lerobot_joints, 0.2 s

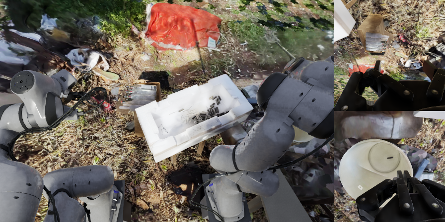R joints -36 7 -13 -126 10 132 10, 373 -703 146, 8 7 -99, 92 38 10, 9. L joints 2 -62 8 -161 3 127 7, 350 353 350, 45 -2 -89, 4 100 0, 89. Camera -197 -28 1084, 53 -1 -85, -7 -100 -2
{"right_j1.pos": -36.4, "right_j2.pos": 7.3, "right_j3.pos": -12.7, "right_j4.pos": -125.5, "right_j5.pos": 10.4, "right_j6.pos": 131.9, "right_j7.pos": 10.1, "right_grip.pos": 11, "left_j1.pos": 2.3, "left_j2.pos": -61.7, "left_j3.pos": 7.7, "left_j4.pos": -161.3, "left_j5.pos": 3.1, "left_j6.pos": 126.5, "left_j7.pos": 7.0, "left_grip.pos": 100}

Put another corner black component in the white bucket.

{"right_j1.pos": -36.4, "right_j2.pos": 7.3, "right_j3.pos": -12.7, "right_j4.pos": -125.5, "right_j5.pos": 10.4, "right_j6.pos": 131.9, "right_j7.pos": 10.1, "right_grip.pos": 55, "left_j1.pos": 2.3, "left_j2.pos": -61.7, "left_j3.pos": 7.7, "left_j4.pos": -161.3, "left_j5.pos": 3.1, "left_j6.pos": 126.5, "left_j7.pos": 7.0, "left_grip.pos": 100}
